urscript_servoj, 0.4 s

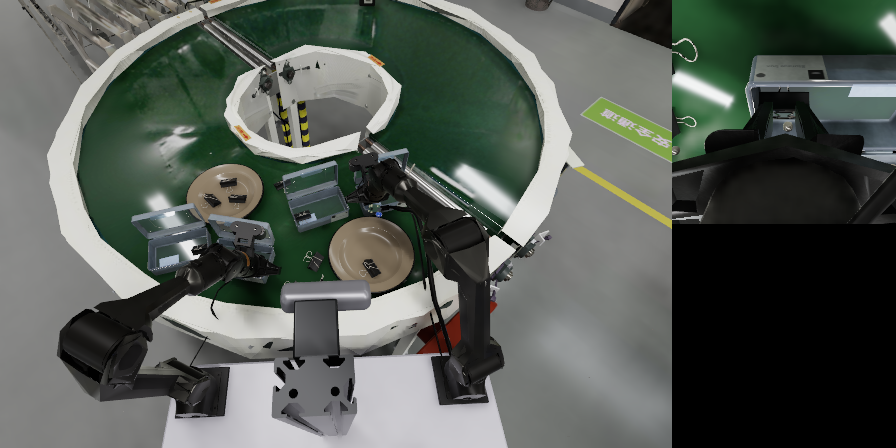R joints 23 123 -96 -7 48 11, 480 -141 42, 37 5 -93, -23 97 -4, 19. L joints -28 83 -40 13 28 -23, 287 181 41, 42 -9 -90, 24 97 1, 19. Camera -128 -18 877, 54 -2 -84, -6 -100 -2
servoj([0.3946, 2.1388, -1.6723, -0.1271, 0.8367, 0.1930]) # right
rq_move(197) # right
servoj([-0.4858, 1.4551, -0.7027, 0.2227, 0.4870, -0.4049]) # left
rq_move(198) # left

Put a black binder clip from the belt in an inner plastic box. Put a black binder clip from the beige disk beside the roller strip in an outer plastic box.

rq_move(161) # right
servoj([-0.4862, 1.4531, -0.7021, 0.2227, 0.4936, -0.4049]) # left
rq_move(163) # left
